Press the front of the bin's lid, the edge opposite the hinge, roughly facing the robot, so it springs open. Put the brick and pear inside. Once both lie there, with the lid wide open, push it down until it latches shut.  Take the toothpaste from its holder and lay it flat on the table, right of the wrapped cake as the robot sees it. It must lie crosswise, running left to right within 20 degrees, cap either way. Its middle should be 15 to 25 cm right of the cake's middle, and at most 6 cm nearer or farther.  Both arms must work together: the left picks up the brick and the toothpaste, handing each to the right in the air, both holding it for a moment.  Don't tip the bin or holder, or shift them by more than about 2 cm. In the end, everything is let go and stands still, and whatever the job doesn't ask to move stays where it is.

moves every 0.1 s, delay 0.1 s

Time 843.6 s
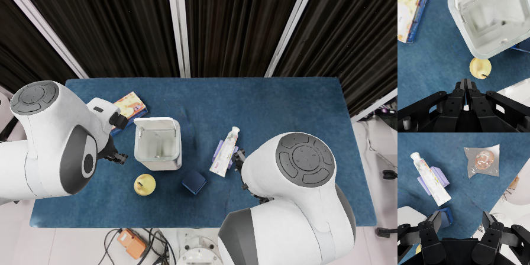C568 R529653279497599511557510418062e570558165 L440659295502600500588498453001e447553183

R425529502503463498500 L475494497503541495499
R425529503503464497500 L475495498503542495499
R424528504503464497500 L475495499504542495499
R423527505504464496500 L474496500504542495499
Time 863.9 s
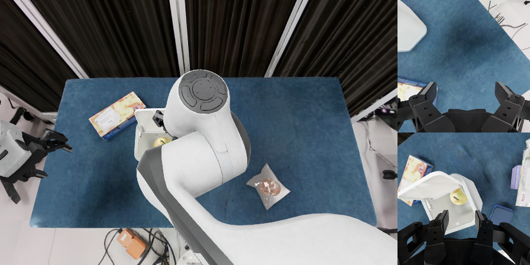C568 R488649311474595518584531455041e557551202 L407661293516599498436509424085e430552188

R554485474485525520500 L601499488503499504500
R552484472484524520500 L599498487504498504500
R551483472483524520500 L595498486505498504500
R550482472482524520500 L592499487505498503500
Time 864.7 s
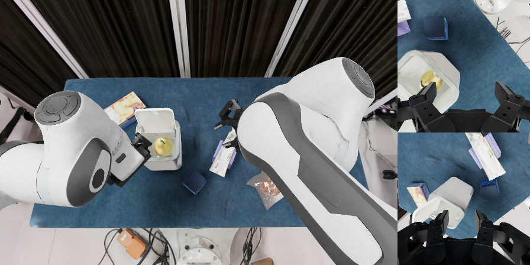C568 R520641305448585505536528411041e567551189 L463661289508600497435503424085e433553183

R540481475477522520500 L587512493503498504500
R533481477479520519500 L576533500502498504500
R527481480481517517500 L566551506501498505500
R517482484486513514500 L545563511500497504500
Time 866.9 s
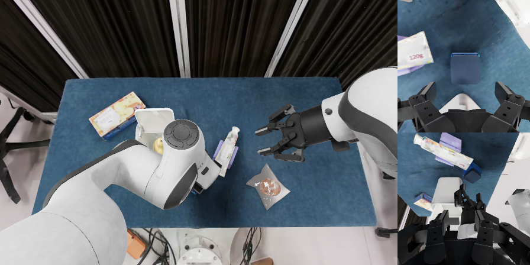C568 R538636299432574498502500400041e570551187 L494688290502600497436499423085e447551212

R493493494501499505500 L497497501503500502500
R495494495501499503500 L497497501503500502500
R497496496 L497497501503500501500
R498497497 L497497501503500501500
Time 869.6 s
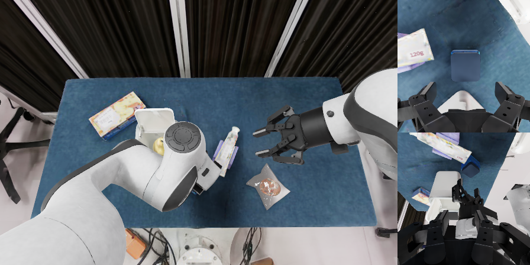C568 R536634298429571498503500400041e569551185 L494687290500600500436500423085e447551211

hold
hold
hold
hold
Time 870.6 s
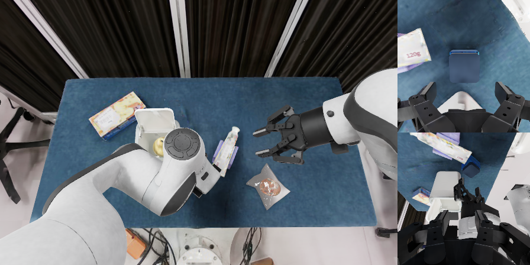C568 R537634298429571498503500400041e569551185 L493690289500600502436502423085e447551213

L505554501497500500500
L505547503497500500500
L504539504497500499500
L504528506
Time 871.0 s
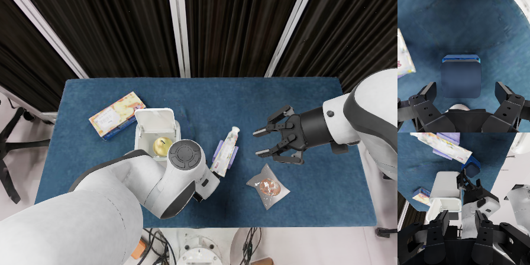C568 R537634298429571498503500400041e569551185 L494702288500600502436501423085e451554222

L503520508
L503513509
L503509509
L502508509
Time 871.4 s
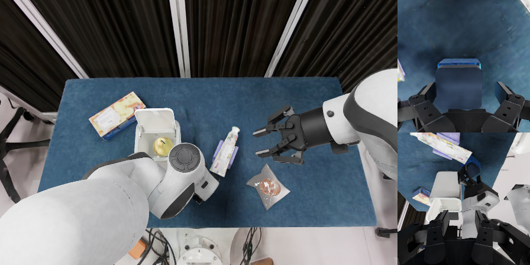C568 R537634298429571498503500400041e569551185 L494706287501600501436501424085e452555227

L502508509
L502508509
L502508509
L502508509
L502508508
L501508505
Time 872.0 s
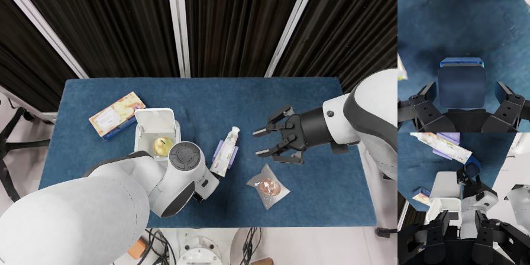C568 R537634298429571498503500400041e569551185 L494707289501600501436501423085e453556229

L501506502
L501503500
hold
L501497498
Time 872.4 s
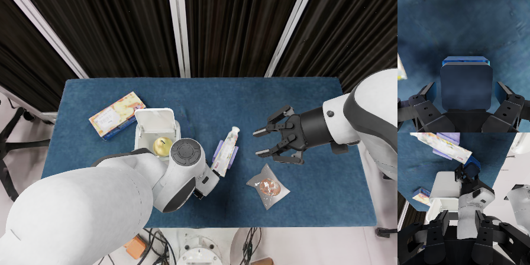C568 R537634298429571498503500400041e569551185 L494709290501600500436500423085e454557232

L500496498
L500496498
L500496498
L500496498
L500496498
L500496498
L500496498
R499501501500500501540 L500496497500500501460
R499502502500500501540 L500496497500500501460
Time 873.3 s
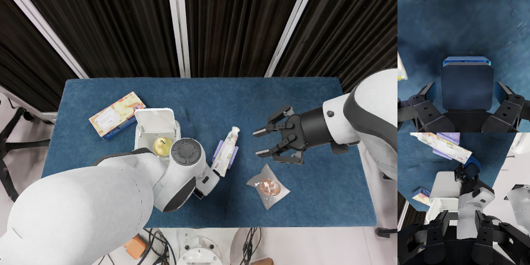C568 R537634298429571498503500400042e569551185 L495709290501600500436500423082e454557232

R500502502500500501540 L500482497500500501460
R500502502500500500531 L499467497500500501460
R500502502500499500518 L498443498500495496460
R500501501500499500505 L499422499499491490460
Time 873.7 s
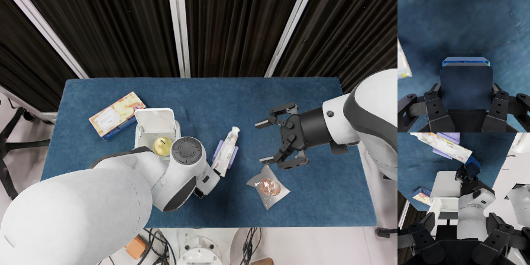C568 R536634298429570498503501400085e569551185 L494705291500600500437500422058e452555226

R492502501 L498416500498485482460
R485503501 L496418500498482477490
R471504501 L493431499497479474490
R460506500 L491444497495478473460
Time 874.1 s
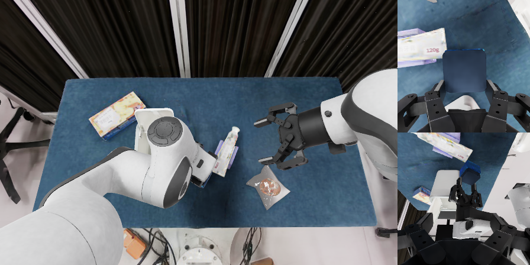C568 R533634298429570499503501400085e569551185 L495681295519598501454510412048e445551209

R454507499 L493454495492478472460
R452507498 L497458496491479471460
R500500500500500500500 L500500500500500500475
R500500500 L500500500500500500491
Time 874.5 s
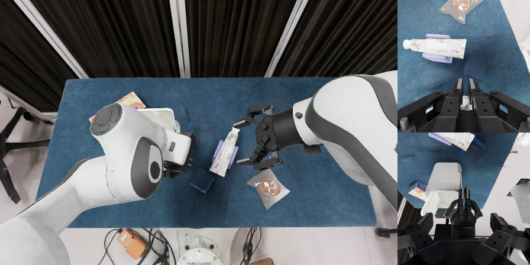C568 R522636298429570498504501400085e569551186 L492669296539592502475512404005e439550199

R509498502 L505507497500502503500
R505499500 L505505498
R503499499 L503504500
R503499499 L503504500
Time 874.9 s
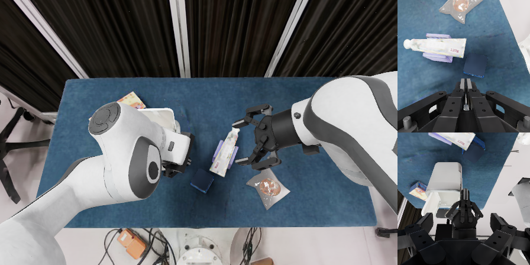C568 R522636298428570499503501400085e569551186 L492669296537593501473512405001e439550199

R517498499 L506505496497493501540
R531496499 L510505493495487503540
R547495499 L517507486492478506540
R558494497499497499500 L521508481490471509540
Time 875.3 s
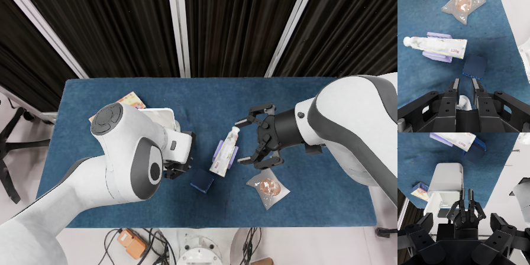C568 R527636299428569500501501400085e569551186 L494670295536593501483507402030e440550198

R554493496499497498500 L521510479489466511540
R545493496499496498500 L518511480489464512540
R529495497499496498500 L512515484490463512529
R517498496499495498500 L508517487491462511516
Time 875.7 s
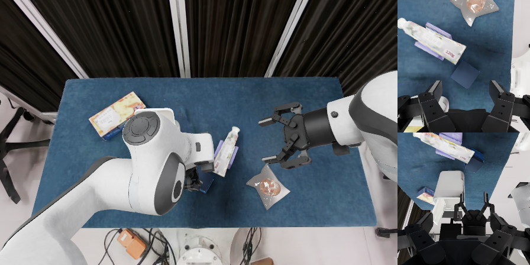C568 R540634299427569501499501400085e570551185 L501672288525597500519495402082e443551197

R510500496499495497500 L505522492493461511500
R508501496499495497500 L504526495493461511500
R508501496499495497500 L502532499494461511500
R508501497499495497500 L502535501494461511500
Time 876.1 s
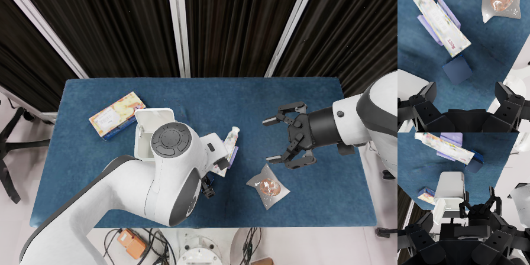C568 R540633299428569501499501400085e570551185 L502677285512599501556494418085e447551198

R508500497499495497500 L502534504495465509500
R508500497499495498500 L503532506496469507500
R508500497499495498500 L504526506497477505500
R507501497499495498500 L504521506498482503500
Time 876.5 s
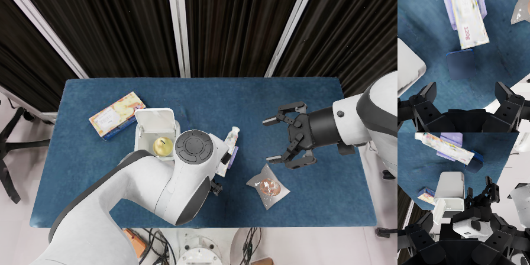C568 R540633299428569501500501400085e570551185 L501685285502600501581499441085e450551205

R508501497499496498500 L505514504498489501500
R508501497499496498500 L504508503499494500500
R508501497499496498500 L504505502
R508501497499496498500 L503503502
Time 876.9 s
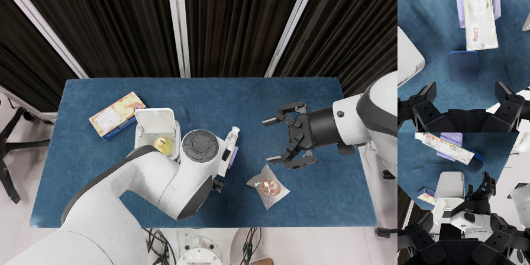C568 R540633299428569501500501400085e570551185 L502687286500600500586500448085e451551210

R508501497499496498500 L503503502
R507500498499496498500 L503503502
R506500499499497499500 L502504501
R504500501 L502504501
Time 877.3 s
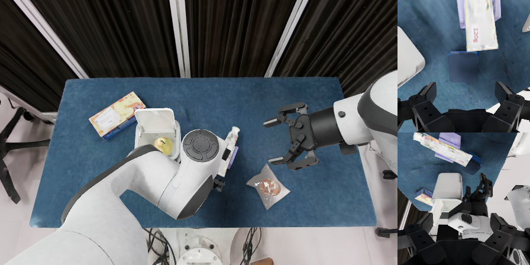C568 R541633298429570499503501400085e570551186 L502687286500600500586500449085e451551210

R503501501 L502504501
R502501500 L502504501
R502501500 L502504501
L502504501
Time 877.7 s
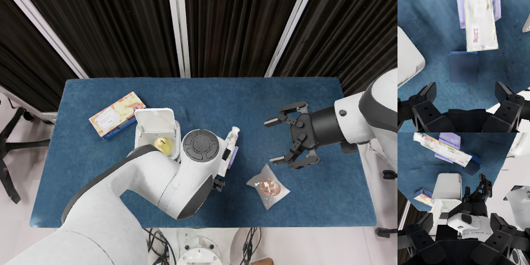C568 R542633298429570498503501400085e570551186 L502687286500600500586500449085e451552210

L502504501
L502503501
L502501501
hold
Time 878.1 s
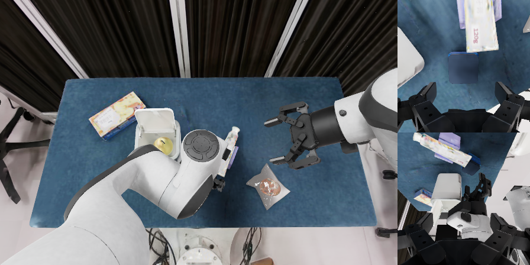C568 R542633298429570498503501400085e570551186 L502688286501600500586499449085e451552211

hold
hold
hold
hold
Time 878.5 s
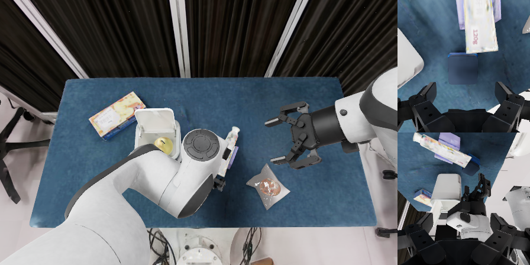C568 R542634298429570498504500400085e570551187 L502688287501600500586499449085e451552212

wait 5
L497508499
L495516499
L495529500500501501500
L496541500
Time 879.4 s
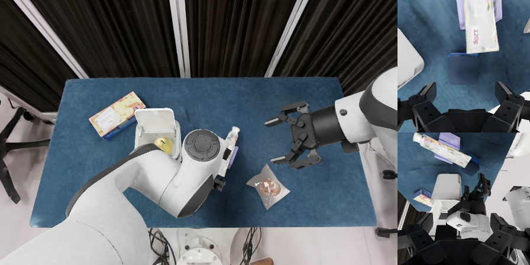C568 R542634298429570498504500400085e570551187 L502690287500600500586501449085e451552215

L497548498
L499550497
L499542497498499498500
L498532498
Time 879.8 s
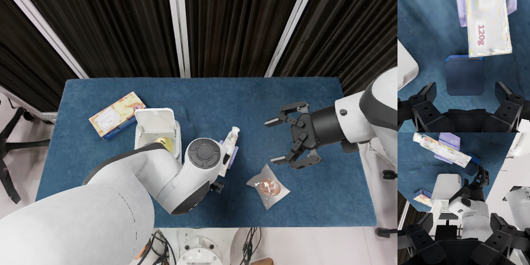C568 R542634298429570498504500400085e570551187 L502703287499600501585501448085e451555227

L498521500
L499512502
L500505503
L501502502
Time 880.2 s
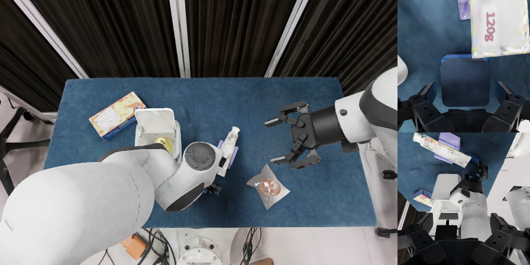C568 R542634298429570498504500400085e570551187 L501708286500600499586499449085e451558234

hold
hold
hold
hold
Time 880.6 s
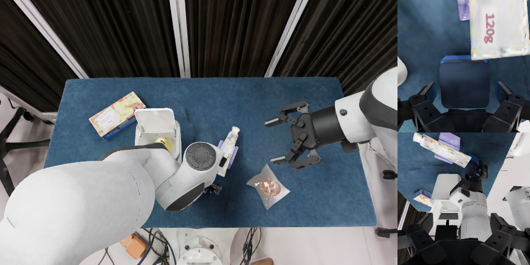C568 R542634298429570498504500400085e570551187 L501708286500600499586500449085e451558235

hold
hold
hold
hold
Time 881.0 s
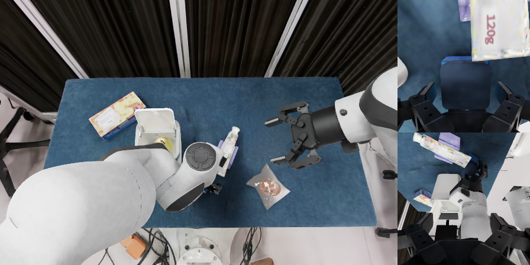C568 R542634298429570498504500400085e570551187 L501709287500600500586500449085e452558235

hold
R499501500500501499500 L499500500500500500460
R498501500 L499500501500501500460
R498501500 L499500501500501500460
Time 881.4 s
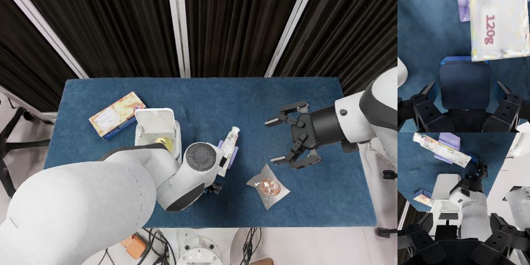C568 R542634298429570498504500400085e570551187 L501709287500600500586500449066e452558235

R498501500 L499500501500501500460
R498501500 L499500500500500500460
R498501500 L499500500500500500460
R498501500 L497496497500500500460
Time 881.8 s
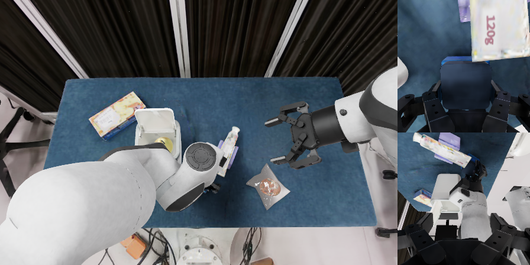C568 R542634298429570497504500400085e570551187 L501708287500600500586500449062e452558234

R498501501 L496492494
L493483490
L490473485
R495502500 L487450484
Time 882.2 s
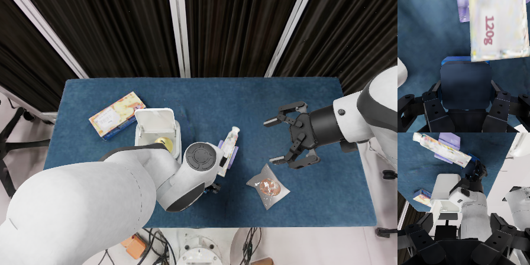C568 R541634298429570497504500400085e570551187 L502708287501600499586499449062e452557232

R491502500 L483430485
R481503500 L479418492503509497490
R474503499 L478413497504515492490
R468503499 L479425499506522486490
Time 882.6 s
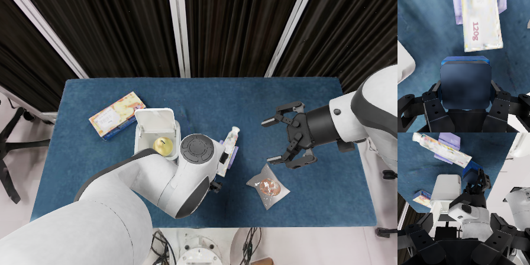C568 R539635298431572497504500400085e569551187 L501689286505600498583495444062e450552213

R464502499 L481439500506525482490
R463500499500502503500 L485455500506527479490
R463499499500503504500 L489466499505528477490
R463499499501503504500 L492471500507529477490
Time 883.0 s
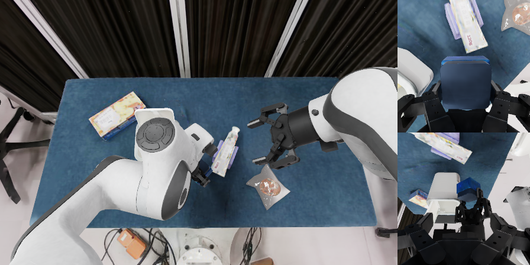C568 R530636298432573496505499400085e568551187 L496673290523597502565487425062e445551196

R464499499501503504500 L496472501508529476490
R464499498501503503500 L498470501510528476490
R464499497500503503500 L500467501512527475490
R467498498500503504500 L503464503514527474490
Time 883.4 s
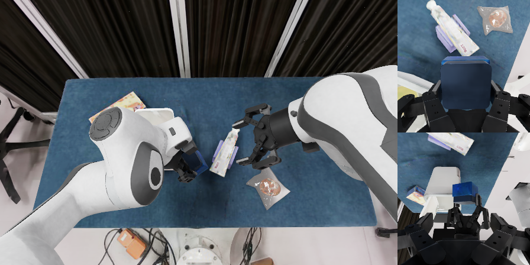C568 R521637298432573496505499400085e568551187 L492667294543590501538483409062e439551195

R471498498501502504500 L504461504516526473490
R477498499501502504500 L506462505516523475490
R482498499500503504500 L507464505515520477490
R487498499500503504500 L510469503513515481490
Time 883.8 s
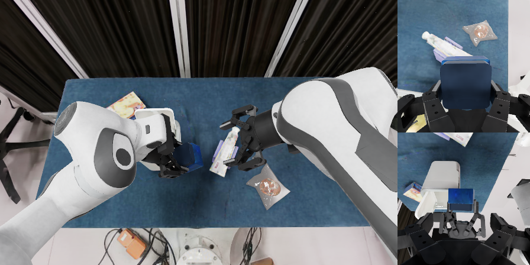C568 R515638298432573496505500400085e567551187 L490661297558581501516490402062e435551194

R491498500500503504500 L512473501511512484490
R493497500500503503500 L513478498507508488490
R493497500500503503500 L514482497505505491490
R493497500500503503500 L513484496504504492490
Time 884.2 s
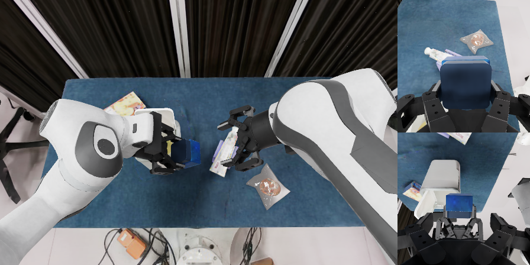C568 R513638298432573497505500400085e567551187 L489657298566575501505497400062e433551195

R493497500500502504500 L513485496503503492490
R494497499500502504500 L512485496503502492490
R494497499500502504500 L512485496503502493490
R494497499500502504500 L512485496503502493490
